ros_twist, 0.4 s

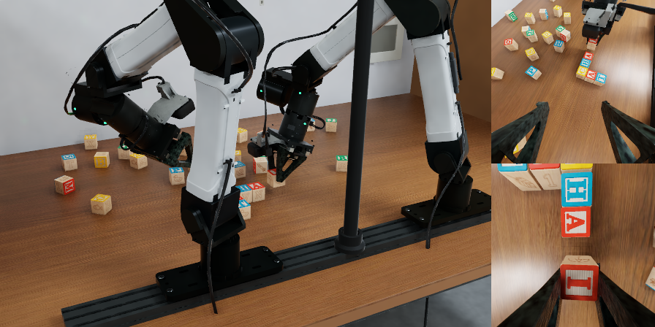R 267 -5 44, -2 36 -93, 100 0 -3, 30. L 245 227 135, 26 -66 -70, -92 -38 1, 74. Camera -704 541 548, 83 -40 -39, -44 -90 0

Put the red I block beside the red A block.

right_twist: {linear: {x: -0.001, y: 0.008, z: -0.008}, angular: {x: 0.00, y: 0.00, z: 0.00}}
right_gripper: {position: 0.018}
left_twist: {linear: {x: 0.000, y: 0.000, z: 0.000}, angular: {x: 0.00, y: 0.00, z: 0.00}}
left_gripper: {position: 0.075}
